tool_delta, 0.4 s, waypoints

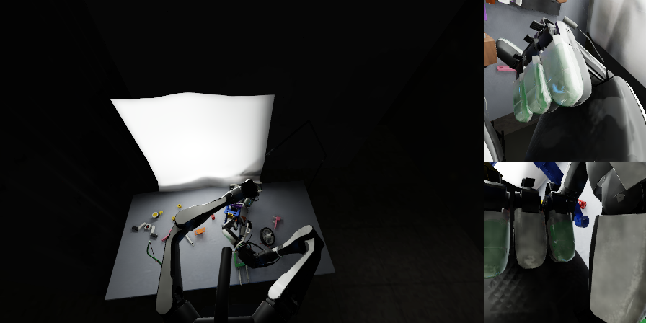R -12 1040 435, 20 58 79, 96 3 -27, 5, tips 44 85 61, 47 57 69, 19 76 -1, 32 72 -13, 47 73 -29. L 32 963 476, -8 89 -46, 24 46 85, 14, tips 16 -90 64, 20 -53 70, 9 -76 -4, 27 -74 -14, 44 -77 -30. Camera 1200, 1 78 63, 100 -1 0

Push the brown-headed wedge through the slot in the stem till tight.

R502505500500500500495t500501500i500500500 L506499503501500500486t500500500
